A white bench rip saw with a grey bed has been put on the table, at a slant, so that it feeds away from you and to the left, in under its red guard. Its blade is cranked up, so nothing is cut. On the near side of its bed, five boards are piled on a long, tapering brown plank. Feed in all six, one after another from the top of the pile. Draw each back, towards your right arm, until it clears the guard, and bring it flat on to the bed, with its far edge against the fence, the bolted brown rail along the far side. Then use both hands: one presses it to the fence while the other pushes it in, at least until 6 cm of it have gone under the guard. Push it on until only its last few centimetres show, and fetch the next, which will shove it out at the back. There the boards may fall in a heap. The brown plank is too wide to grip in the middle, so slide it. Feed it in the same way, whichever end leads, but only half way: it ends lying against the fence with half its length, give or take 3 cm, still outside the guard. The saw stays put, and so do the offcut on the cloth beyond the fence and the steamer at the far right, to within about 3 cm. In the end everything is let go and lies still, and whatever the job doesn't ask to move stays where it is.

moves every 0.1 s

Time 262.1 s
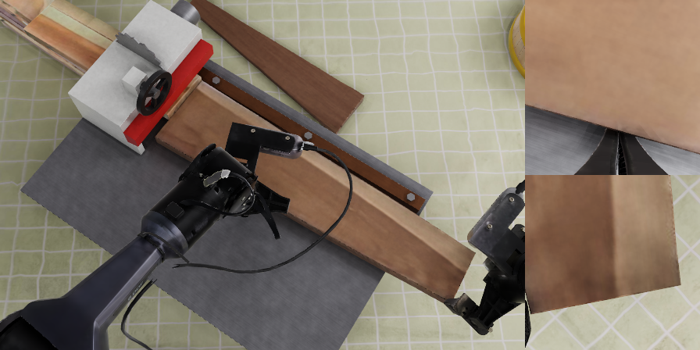C568 R569701299475595519565502576097 L489705329507597522597498475000

R507504489494494493500 L505497511
R506504488495493495500 L504497509
R505504488496493495500 L505497509503501497500
R505504488496493496500 L505497508503501497500
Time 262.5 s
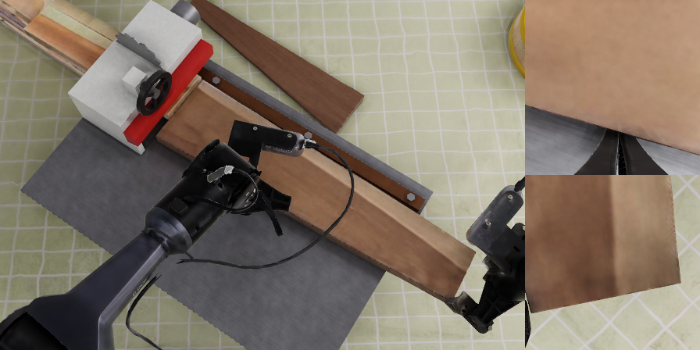C568 R569701299477596518566502575097 L489705329506598521597499475000

R505504488496492496500 L505497508503501497500
R504504488496492496500 L505497508504501497500
R504503490497493496500 L505497508504501497500
R502502493498495498500 L505497508503501497500
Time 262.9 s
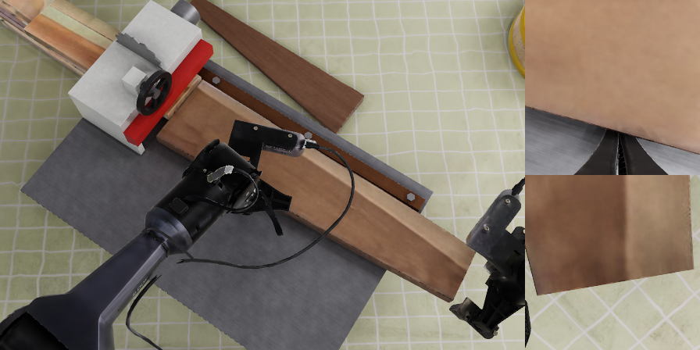C568 R571702297479597514563502578097 L490705329507598521597499475000

R501501496 L505498507503500498500
L503497506503500498500
L503497505502500498500
L503498505
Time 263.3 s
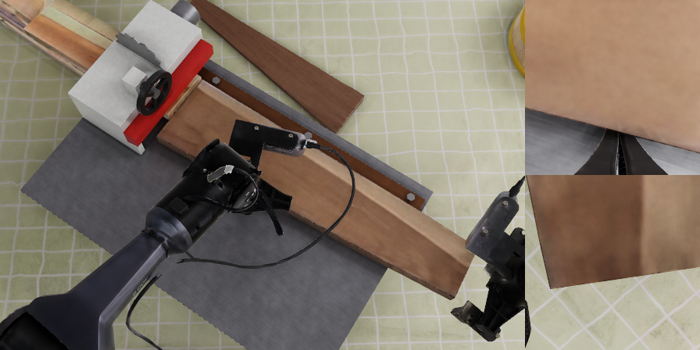C568 R571702297479597513561502579097 L490705330507597521597499474000

L503498505
L503498505
L503498505
L503498505
L503497505
L503497505
L503498505
R496500503500501500460 L502496503503500498500
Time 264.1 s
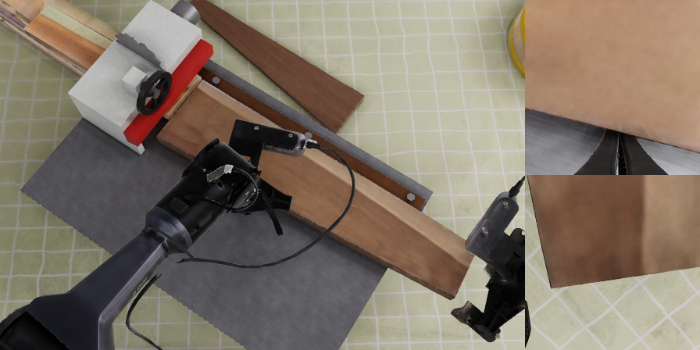C568 R571702297479597513561502579090 L490705330507597521597499474000

R492500506501501500460 L501493502503500498500
R489500508500501500460 L501495502
R488500510500501500460 L501496502
R487499514501502500464 L499496503
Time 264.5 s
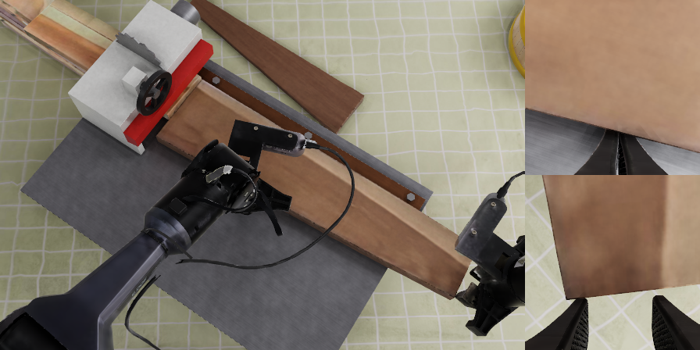C568 R568704296480598509559505580026 L490705330507597522597498474000

R486497517503503500481 L496495505
R484495521504503501495 L492495508
R481494523505503502500 L489495510
R478494525506503503500 L487495511
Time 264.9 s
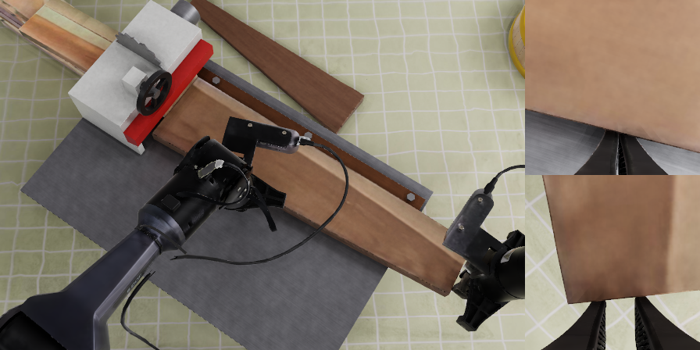C568 R566704297483598507559505581014 L488705331508597521596498474000

R477494525506503504500 L486495512
R477493525506503504500 L486495512
R477493525506503504500 L486495512
R477493525506503503500 L486495512
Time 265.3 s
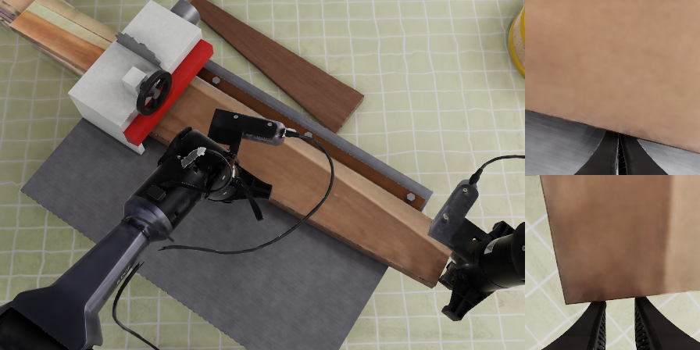C568 R561704300483598507559505581014 L483706334508597521596498474000

R476494524506503503500 L486494511
R476493524506503504500 L487494511
R477493525506503504500 L487495511
R476493525506503504500 L487494511
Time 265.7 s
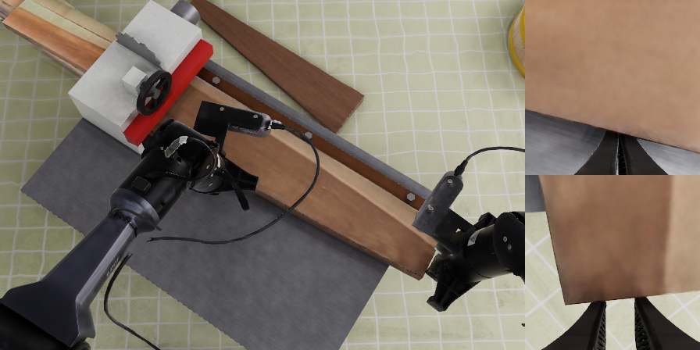C568 R557704303483598506559505581014 L478706337508597522596498474000

R475493525507503504500 L486494512
R476493524507503504500 L488492510
R477494523506503503500 L491490509
R476493525506503503500 L490486501
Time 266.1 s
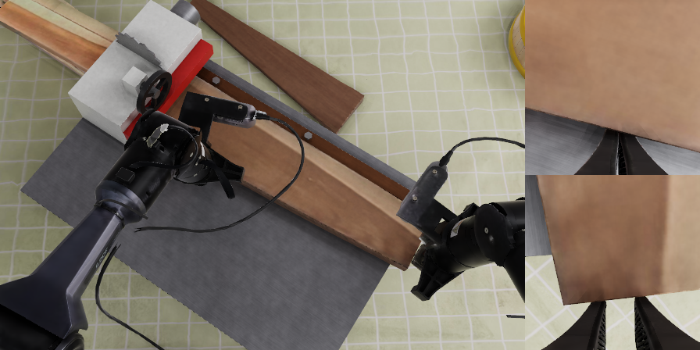C568 R552704306483598508560504580014 L473705340508597523597498474000

R474493526506503503500 L489482493
R473493527506502504500 L490475485506501498500
R472494527505502504500 L491471476511503498500
R467494530506502504500 L487472467512504498500
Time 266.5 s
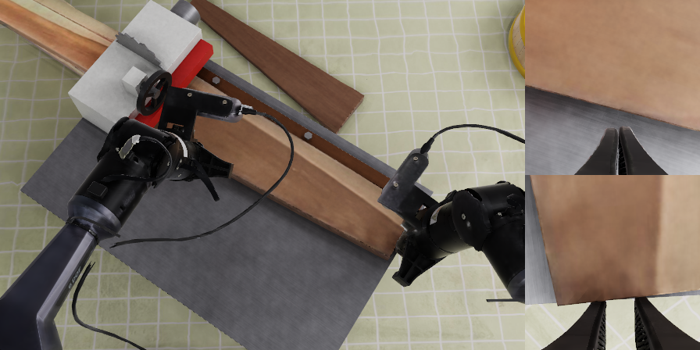C568 R546704311483598508559504580014 L471696340514593535596496473000

R462493533506503504500 L482476461512505500500
R468493528506503504500 L483486467507504501500
R469493528506503504500 L477491467504503502500
R469494527505502503500 L471494465503502502500
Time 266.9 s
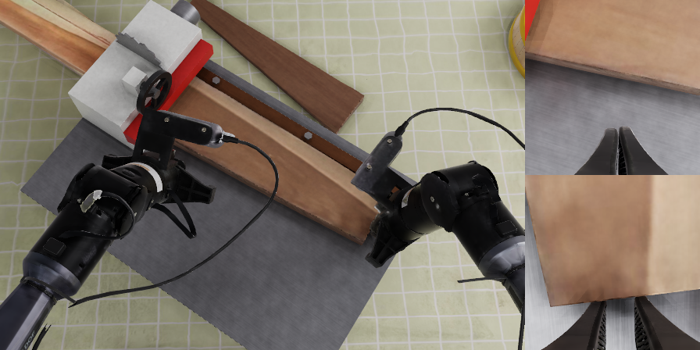C568 R538704318482598509560504580014 L467688333518586548595498468000

R467494528505502503500 L466495462503501502500
R465494528504502503500 L463497463502500501500
R465494527504502503500 L462500462500499500500
R468495524504502503500 L467503465498499500500
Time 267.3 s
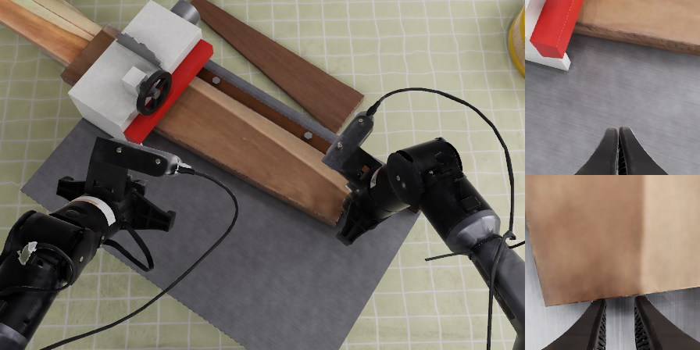C568 R529704325481597511560503580014 L455683325519581556595500469000

R467496525503501502500 L467506464498498500500
R465496526503501502500 L466507462498497500500
R470496522503501502500 L472509466497498500500
R473496519504502503500 L473509465497498500500
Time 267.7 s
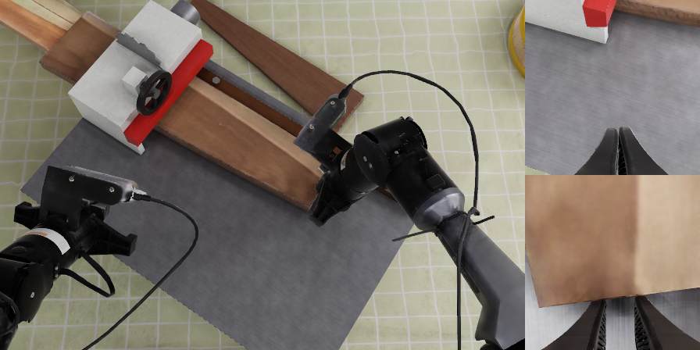C568 R520704331480597511560503580014 L444681318517578561596501472000

R475496518503502503500 L471510463497497500500
R481495515503501502500 L479511469496498500500
R494487504504501504500 L481512469495498499500
R506480494506501505500 L480513468495498498500
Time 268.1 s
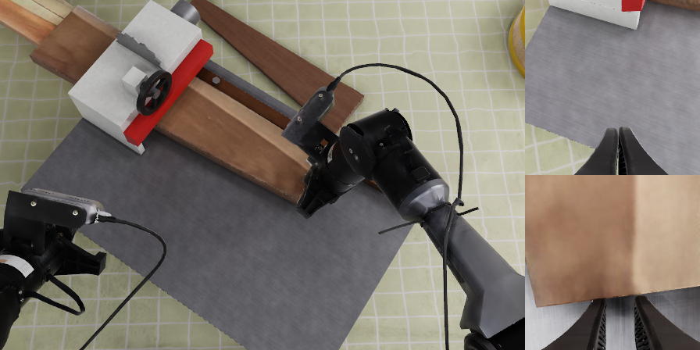C568 R517704333480597512560503580014 L435680312514574565597502477000

R507481494505501505500 L486514470494499498500
R504477496508500509500 L490515471493501498500
R503476498509499511500 L493515472493501498500
R502476498510499512500 L494515472493501498500
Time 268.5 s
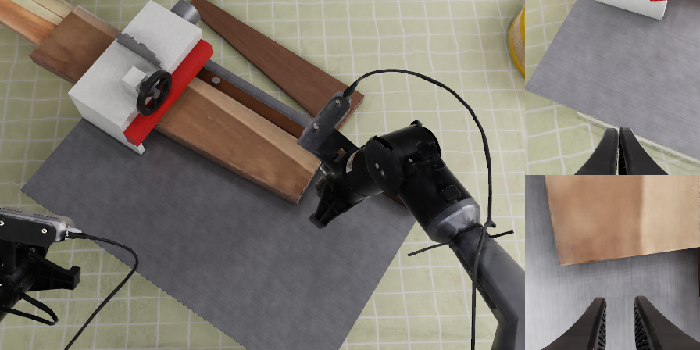C568 R520698329472595517559503580014 L428679308512573568598503480000

R501480501508500509500 L500515475493502497500
R500482502508500508500 L503515478492502497500
R500484502507500507500 L505515480492502496500
R500485501507500507500 L506515481492502496500
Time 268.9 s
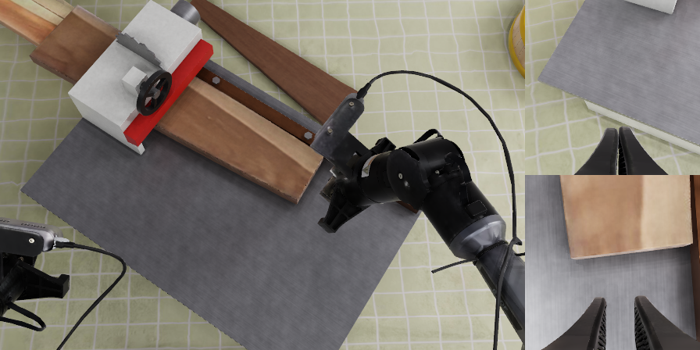C568 R520694328466591522558502581014 L425679306510572568598503482000

R500484501506500507500 L507515481492503496500
R500484502506501507500 L507515481492503496500
R500485502506501506500 L507515481493503496500
R500486502506501506500 L509515482493503496500
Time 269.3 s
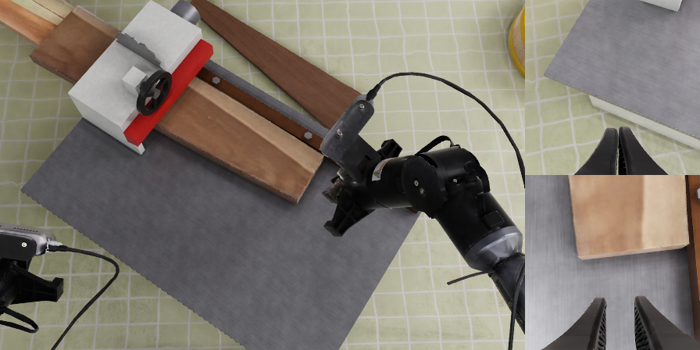C568 R521691327461589525558502582014 L424679305510572569598503482000

R500489503505501504500 L510514483492503496500
R499491504504501503500 L511514484492503496500
R499492505503501503500 L512514484492503496500
R499493504503501502500 L511514485492503496500
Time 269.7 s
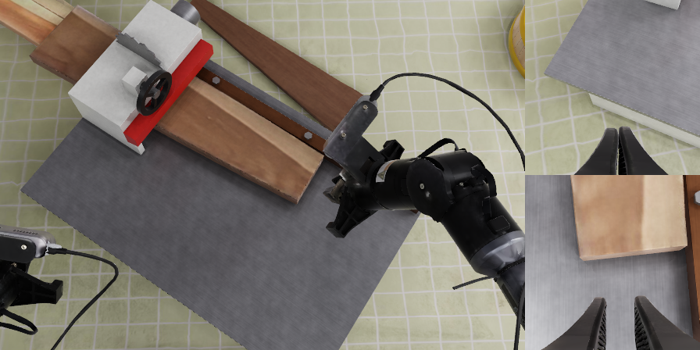C568 R521690327460588526557502582014 L424680304510572568598503482000

R499493504503501502500 L511514485492503496500
R499493504503501502500 L509512487493503497500
R499494503 L507509491495502497500
R499496502 L504505495497501498500
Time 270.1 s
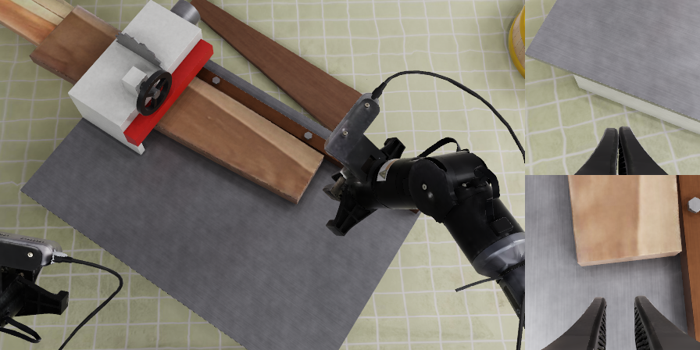C568 R521689328459586528558501582014 L426683301514576564598500479000

R500498501 L502502498
hold
hold
hold
hold
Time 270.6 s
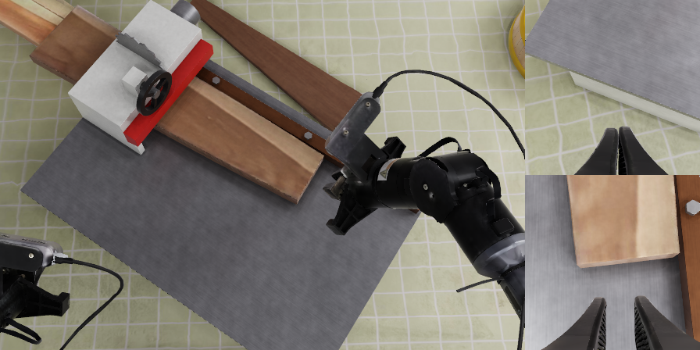C568 R521689328458586529558501581014 L426683301514576563598499479000

R504493497500500501540 L500500500501500500540
R507485494501500502540 L500500500500500500540
R506487494501500502540 L500500500500500500540
R506488492500499502540 L500499500500500501540
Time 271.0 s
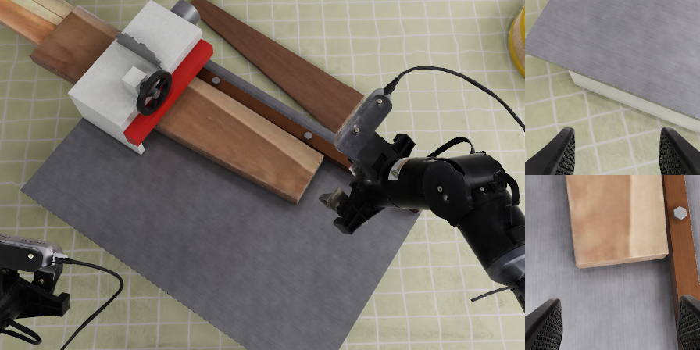C568 R522684328456584532559500581070 L426683301515576563598498480052

R507491491499499501536 L500499500500500501540
R507491490499499501518 L499499501500500501538
R505493492499499501505 L499499501501500501522
R504494493 L500499501501500501508
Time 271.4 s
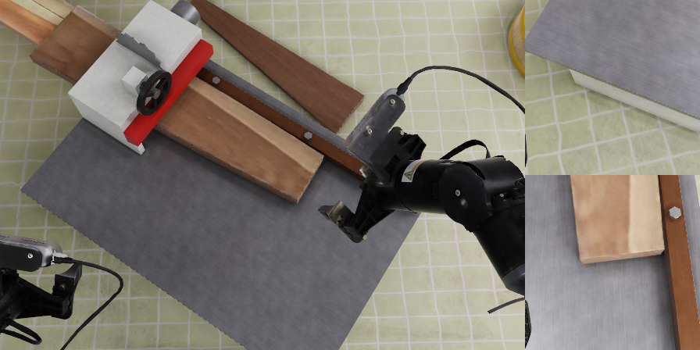C568 R524681326455583533559500581097 L426683301514576563598498480097

R504495493
R504495493499499501500
R504494493 L499499501
R504494494
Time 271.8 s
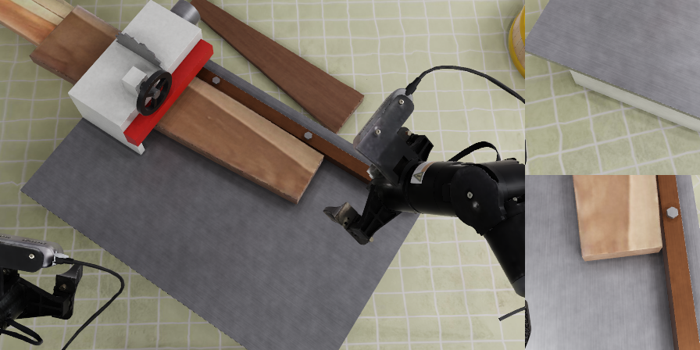C568 R526678325454582533559500581097 L426683301514576563598499480097

R503496494
R501499495
R500499496
R500500497
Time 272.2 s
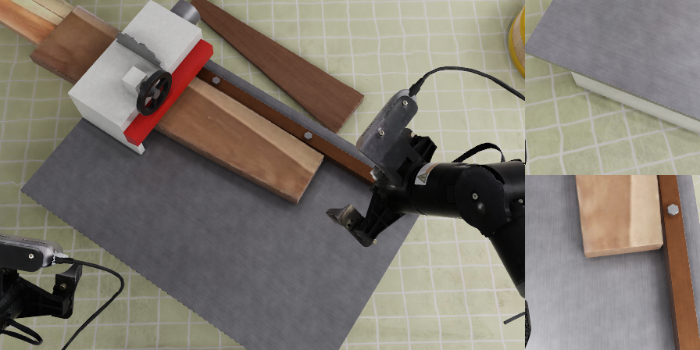C568 R526678324453582533558501581097 L426683301514576564598499480097

R500500497
R500500497
R500500497
R500500498
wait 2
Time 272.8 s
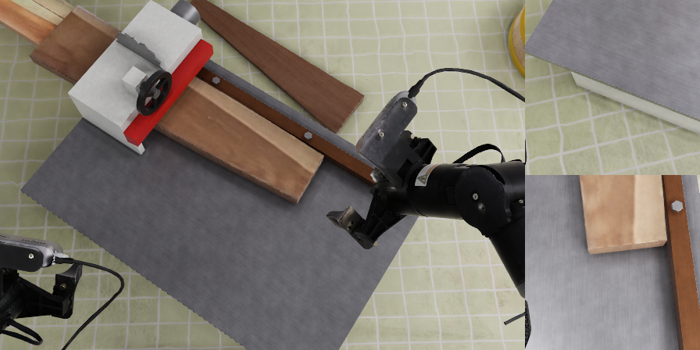C568 R526678323454583531558502582097 L426683301514576564598499480097

hold
hold
hold
hold
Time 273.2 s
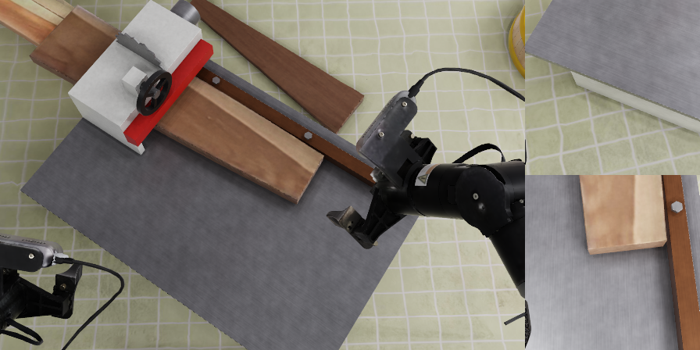C568 R526678323453583532558501582097 L426683301514576564598499480097

hold
hold
hold
hold
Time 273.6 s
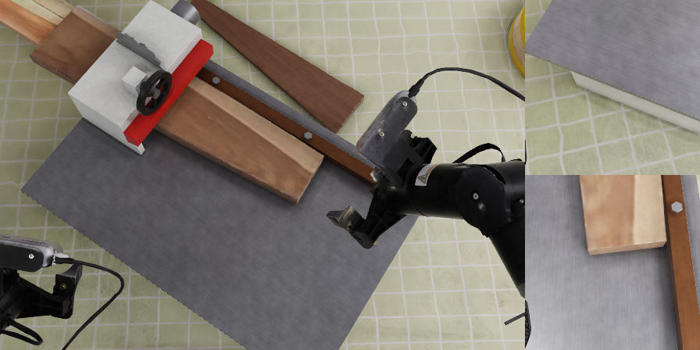C568 R526677324453583532558501582097 L426683301514576564598499480097

hold
hold
hold
hold
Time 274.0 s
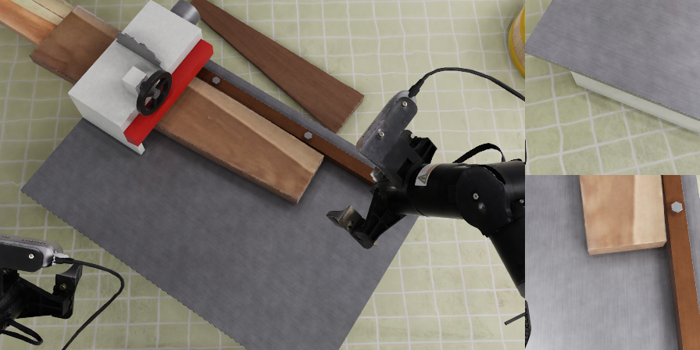C568 R526677324453583532558501582097 L426683301514576564598499480097

done
